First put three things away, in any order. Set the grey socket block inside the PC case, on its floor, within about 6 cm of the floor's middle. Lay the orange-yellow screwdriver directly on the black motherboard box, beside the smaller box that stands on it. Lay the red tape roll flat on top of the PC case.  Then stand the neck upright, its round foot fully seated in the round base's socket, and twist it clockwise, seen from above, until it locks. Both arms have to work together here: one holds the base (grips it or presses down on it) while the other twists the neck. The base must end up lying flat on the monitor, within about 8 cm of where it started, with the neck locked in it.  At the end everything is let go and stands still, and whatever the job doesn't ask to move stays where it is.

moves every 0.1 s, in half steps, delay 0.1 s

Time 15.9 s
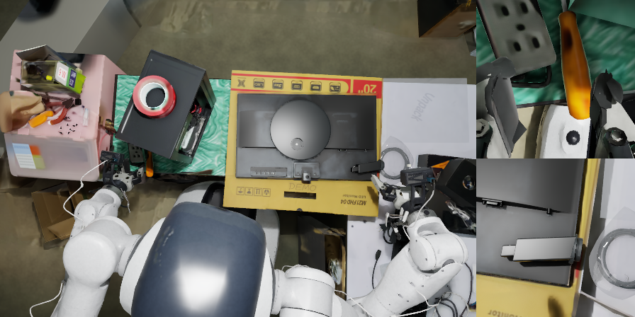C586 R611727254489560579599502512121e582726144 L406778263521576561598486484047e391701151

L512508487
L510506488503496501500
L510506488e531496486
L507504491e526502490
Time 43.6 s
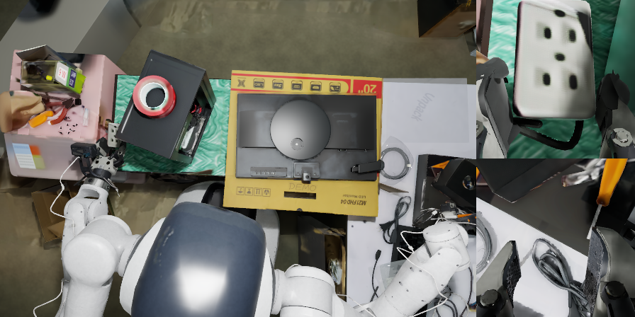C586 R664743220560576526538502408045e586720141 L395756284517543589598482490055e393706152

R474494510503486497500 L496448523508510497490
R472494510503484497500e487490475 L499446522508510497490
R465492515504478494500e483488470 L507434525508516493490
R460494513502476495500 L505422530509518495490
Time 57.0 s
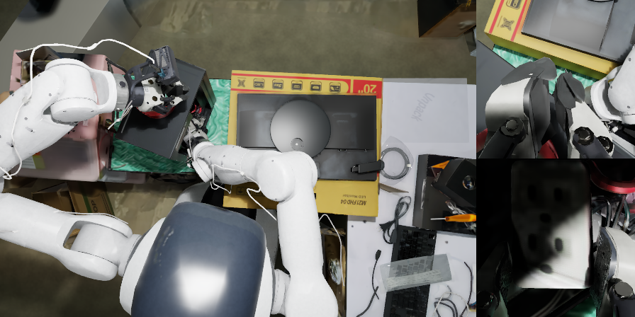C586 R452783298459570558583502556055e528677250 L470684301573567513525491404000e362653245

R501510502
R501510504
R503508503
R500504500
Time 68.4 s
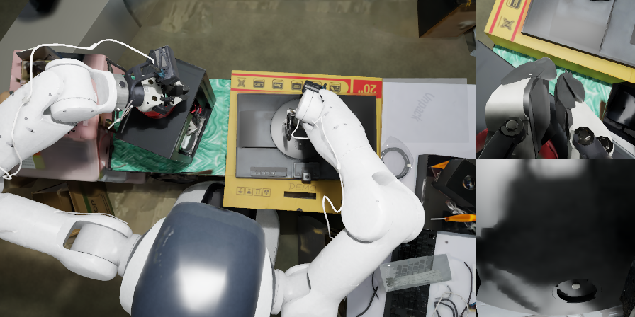C586 R551757289500600499593500463100e565641232 L470684301573567513525491404000e362653245

R502502495497478499500
R503502497499486498500
R501502497
R500502496
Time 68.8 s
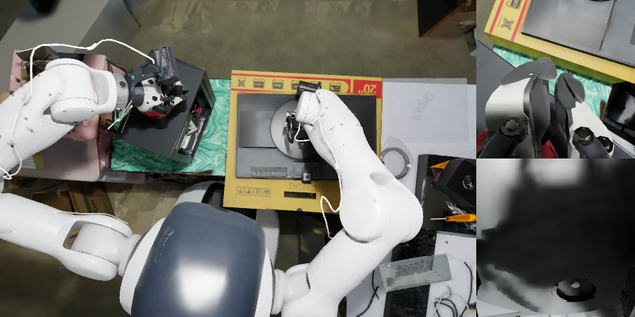C586 R551757289500600499597500476100e564640232 L470684301573567513525491404000e362653245

R500502496
R500502496
R500502496
R501502497
R501502497
R501502497
R501502497
R501502497
R501502497
hold
R504458488500506496500
R509416478502512493500
R513406472508522486500
R516424462510528481500
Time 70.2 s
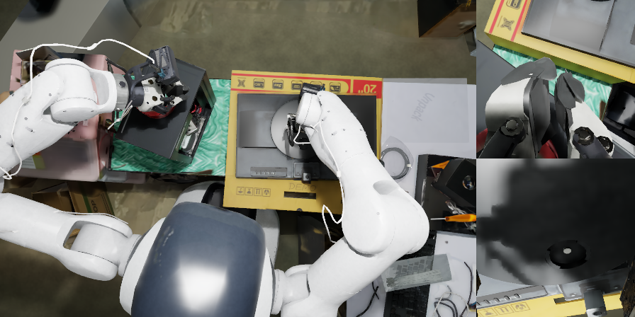C586 R552750285503600497596496473100e563636228 L470684301573567513525491404000e362653245

R515444454509528479500
R518452457509528479500
R521460458509528479500
R524464461509528478500
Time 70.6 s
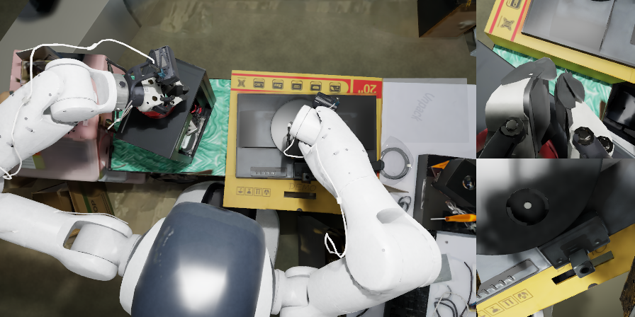C586 R558738275520598500584483449100e560625217 L470684301573567513525491404000e362653245

R527472464509528478500e447466471
R529478468511526479500e427466476
R541484472512528474500
R542488474510528475500
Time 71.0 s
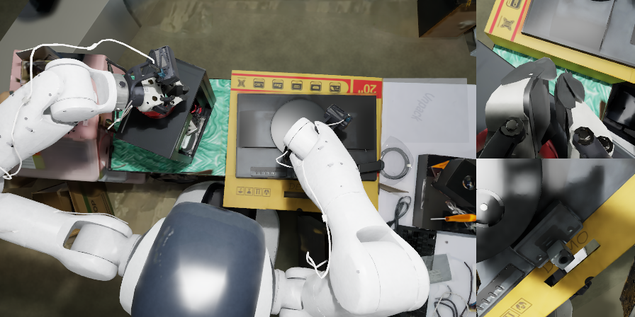C586 R564734267535593500568474431100e551619211 L470684301573567513525491404000e362653245

R544496475511528477500
R548500480512526476500e411498507
R553506482514524475491e412506516
R563506485517524472491
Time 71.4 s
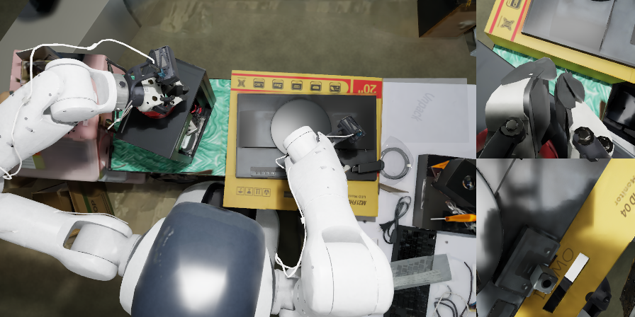C586 R573734261550587499548471417099e539618212 L470684301573567513525491404000e362653245

R563514485519522476485
R563518485519520476490e500518530
R553514489516514479485e526512524
R540516492515510488489
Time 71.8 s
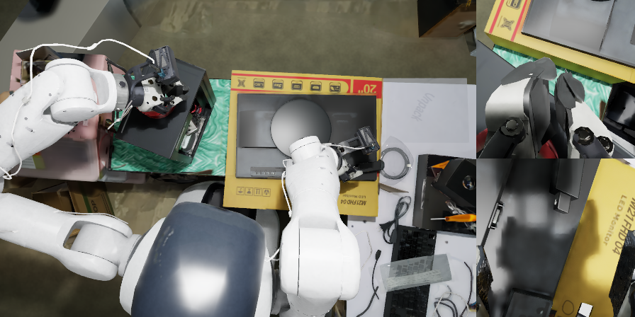C586 R586737259565576501530476408082e532621217 L470684301573567513525491404000e362653245

R530512495512508491485
R528508494509506490490e536506512
R525508499512504491485e548506510
R519512499511504496489
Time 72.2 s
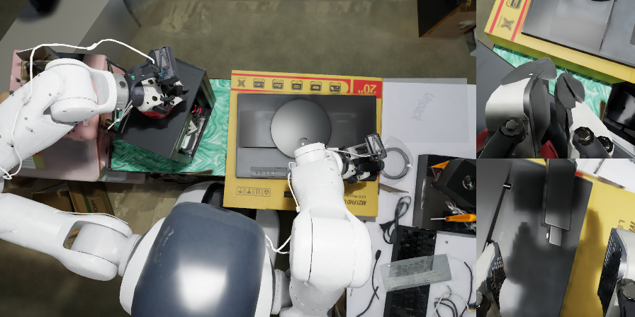C586 R594739257572570504523482404065e536623221 L470684301573567513525491404000e362653245

R521510499511504494493
R525508499512504491500e532510512
R525508497510504492500e540510511
R520512497511504496500
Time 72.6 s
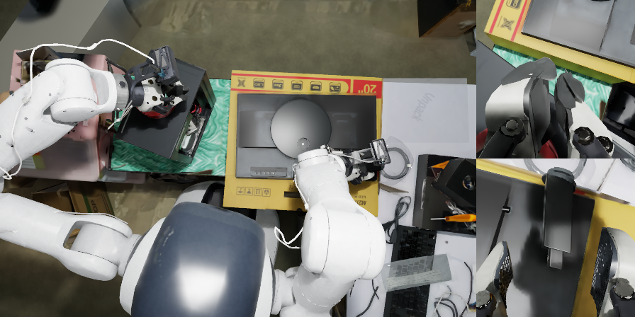C586 R599740257575565508520489403056e542625223 L470684301573567513525491404000e362653245

R513506500508502497500
R513504500505502496500
R516502503509502495500
R515504501509502495500e527508505
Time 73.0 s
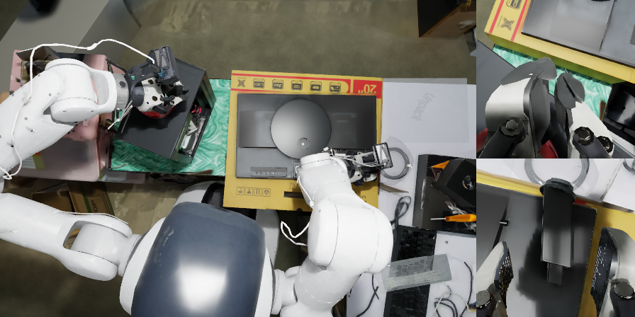C586 R602742257577562510518493402056e545627225 L470684301573567513525491404000e362653245

R509502501e530504500
R503504501504502500500
R506502504506500498500
R510502503506500498500
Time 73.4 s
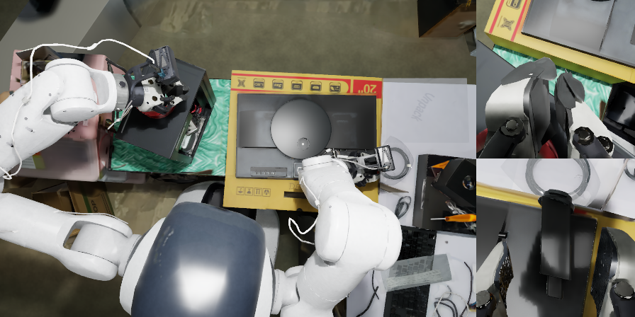C586 R604742256579560511517496402056e548628226 L470684301573567513525491404000e362653245

R511502500506502498500
R510502503506502498500
R505502502e523504500
Re520502497
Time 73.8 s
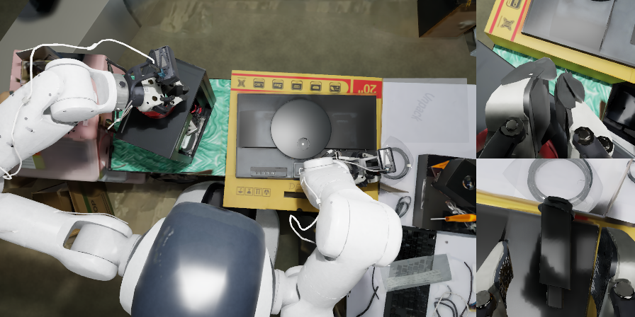C586 R606743256580558513516499401056e549629227 L470684301573567513525491404000e362653245

R497500503
R498498505
R498498505
R498498505
R500498504
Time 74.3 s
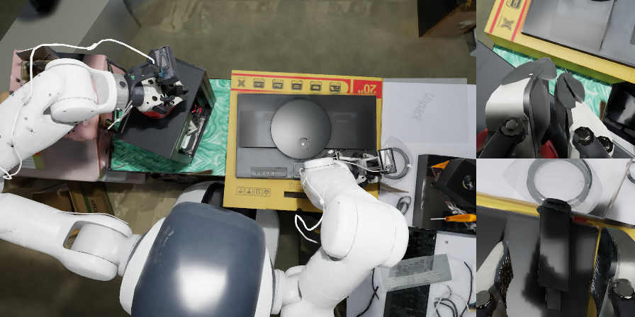C586 R606743256580558513516499401056e552629227 L470684301573567513525491404000e362653245

hold
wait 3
R506522498500500494500
R509538497500502489500
R508542493497502492500
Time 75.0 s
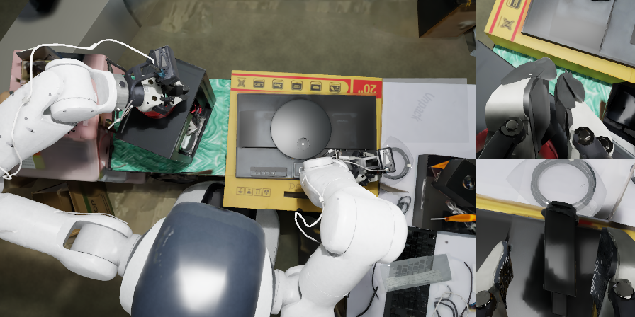C586 R607745257582556513516500401056e552632229 L470684301573567513525491404000e362653245

R509534497498500494500e521540528
R510528498500500494500e525536523
R505528496499502496500
R504524499
